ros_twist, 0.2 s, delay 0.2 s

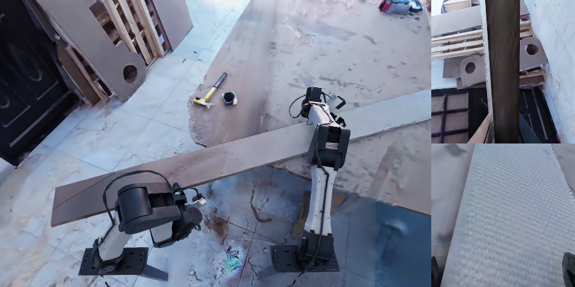R 563 -570 27, 15 -87 -48, -91 -31 28, 98. L 253 127 8, 97 17 -18, -17 -3 -98, 16. Camera -97 -28 837, 55 0 -83, -1 -100 -1

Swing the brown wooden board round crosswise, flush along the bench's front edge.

right_twist: {linear: {x: 0.019, y: -0.052, z: -0.012}, angular: {x: -0.06, y: -0.03, z: 0.00}}
right_gripper: {position: 0.098}
left_twist: {linear: {x: 0.000, y: 0.002, z: 0.001}, angular: {x: 0.00, y: 0.00, z: 0.00}}
left_gripper: {position: 0.009}
